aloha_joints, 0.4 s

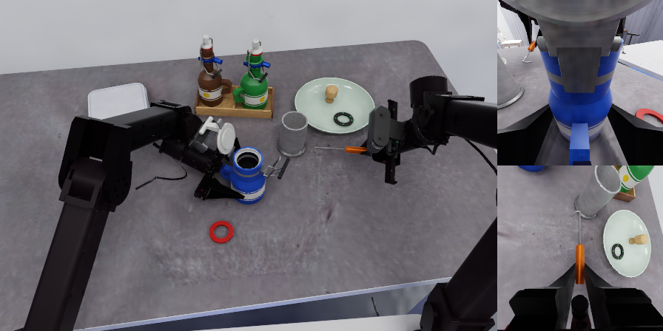R joints -8 97 59 -27 -25 -84, 386 -289 73, 43 37 -82, 90 -23 37, 14. L joints -23 150 116 -68 71 105, 356 -24 34, -45 -84 -30, -88 47 0, 74. Camera -117 14 717, 60 -6 -80, -10 -100 0
[-0.404, 2.613, 2.022, -1.194, 1.237, 1.825, 0.84, -0.136, 1.687, 1.034, -0.465, -0.438, -1.461, 0.16]

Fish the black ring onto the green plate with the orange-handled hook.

[-0.404, 2.613, 2.022, -1.194, 1.237, 1.825, 0.37, -0.020, 1.626, 0.880, -0.478, -0.516, -1.054, 0.00]
